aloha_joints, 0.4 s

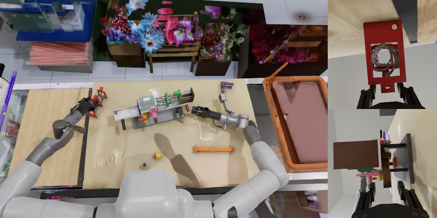R joints 56 59 -85 -62 124 54 57, 493 -209 68, 33 95 -1, 0 -1 -100, 43. L joints -104 80 120 -101 91 -14 0, 557 321 96, 80 -32 -50, 37 93 1, 42. Camera 41 -40 1125, 40 -1 -92, -3 -100 -1
[-1.821, 1.399, 2.102, -1.763, 1.594, -0.238, 0.007, 0.59, 0.984, 1.022, -1.488, -1.082, 2.173, 0.937, 0.990, 0.60]

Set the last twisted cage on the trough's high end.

[-1.807, 1.378, 2.106, -1.741, 1.582, -0.215, 0.012, 0.59, 0.984, 1.022, -1.488, -1.082, 2.173, 0.938, 0.990, 0.60]
